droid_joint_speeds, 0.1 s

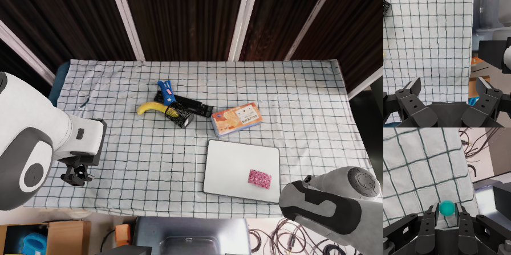R joints -8 3 -17 -166 -1 169 35, 310 -400 44, 0 -2 -100, -97 24 0, 26. L joints 1 -41 -1 -153 -1 112 44, 331 249 313, 0 -1 -100, -100 -2 0, 85. Camera 203 -23 857, 40 4 -92, 7 -100 -1

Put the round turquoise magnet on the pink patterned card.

[0.28, 0.03, 0.36, 0.14, 0.11, -0.10, 0.53, 1.00, 0.00, 0.00, 0.00, 0.00, 0.00, 0.00, 0.00, 0.00]
